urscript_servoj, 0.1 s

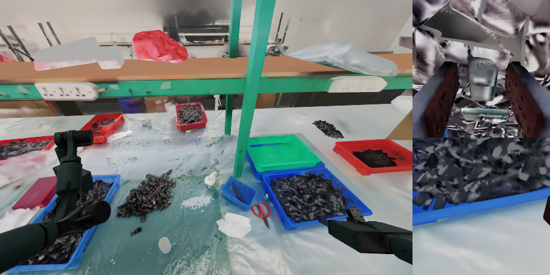R joints 109 -73 62 146 -2 -110 -148, 416 -424 137, 65 -1 -76, -2 -100 0, 86. L joints -145 -96 70 -77 33 127 45, 528 558 72, -24 9 -97, -31 -95 -1, 28. Base. Camera 207 0 645, 79 2 -61, 2 -100 -1
servoj([1.9066, -1.2660, 1.0813, 2.5486, -0.0419, -1.9197, -2.5744]) # right
rq_move(0) # right
servoj([-2.5304, -1.6723, 1.2192, -1.3520, 0.5689, 2.2245, 0.7905]) # left
rq_move(173) # left
set_base([0.000, 0.000, 0.0000])

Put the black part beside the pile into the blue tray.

servoj([-2.5460, -1.6721, 1.2212, -1.3556, 0.5727, 2.2560, 0.7984]) # left
rq_move(168) # left
set_base([0.000, 0.000, -0.0003])
